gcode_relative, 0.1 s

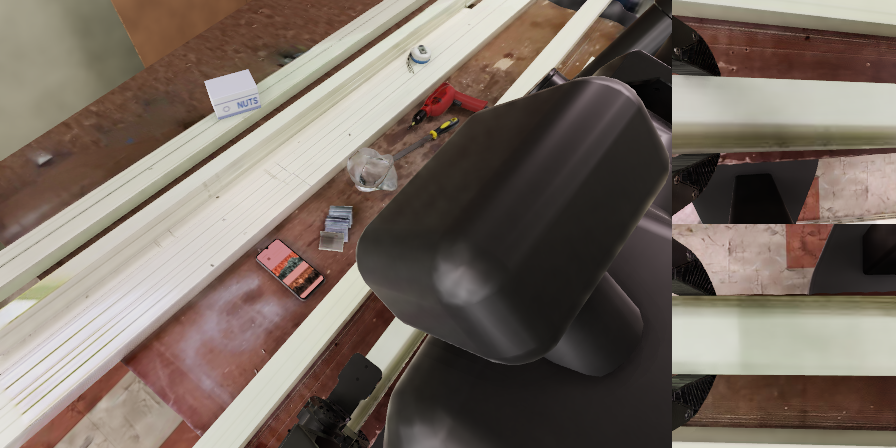R 107 -449 81, 1 7 -100, 100 -3 1, 64. L 122 74 78, -1 -30 -95, -100 2 0, 64. Camera 67 158 882, 33 -43 -84, -80 -60 0

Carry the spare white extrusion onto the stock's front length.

T1 G91 G1 X12.0 Y3.8 Z13.7 A-0.2 B-0.2 C-0.6 S22.7
T2 G91 G1 X15.2 Y3.3 Z13.8 A-0.1 B0.1 C-0.3 S22.8
